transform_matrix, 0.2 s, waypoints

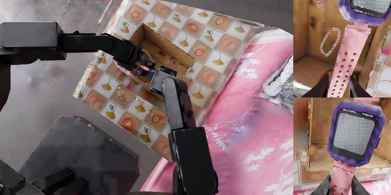R 562 -162 195, 31 -2 -95, 94 15 30, 25. L 579 -6 187, 29 -8 -95, -95 -11 -29, 26. Camera 344 -215 947, 16 11 -98, 55 -84 -1
right matrix: -0.135 0.942 0.308 0.562 0.989 0.147 -0.019 -0.162 -0.063 0.302 -0.951 0.195; gripper: 0.025
left matrix: 0.083 -0.952 0.295 0.579 -0.991 -0.111 -0.078 -0.006 0.107 -0.286 -0.952 0.187; gripper: 0.026

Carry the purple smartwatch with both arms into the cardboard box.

right matrix: -0.132 0.932 0.338 0.585 0.988 0.149 -0.026 -0.156 -0.075 0.331 -0.941 0.189; gripper: 0.019
left matrix: 0.101 -0.934 0.343 0.599 -0.989 -0.132 -0.070 0.001 0.111 -0.332 -0.937 0.187; gripper: 0.018
